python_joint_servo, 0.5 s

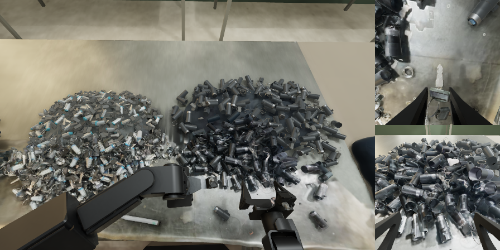R joints 5 4 -1 -105 -5 -1 32, 437 -226 97, 93 0 -38, -1 -100 0, 99. L joints 54 -18 -74 77 54 -31 -75, 427 8 69, -1 -19 -98, -100 -6 2, 29. Camera 361 13 646, 46 -3 -89, -1 -100 2
right.servo_j([0.093, 0.074, -0.020, -1.841, -0.079, -0.011, 0.565])
right.gripper.move(0.099)
left.servo_j([0.943, -0.309, -1.296, 1.344, 0.948, -0.544, -1.301])
left.gripper.move(0.029)

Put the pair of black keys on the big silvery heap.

left.servo_j([0.996, -0.458, -1.278, 1.484, 1.027, -0.396, -1.300])
left.gripper.move(0.017)
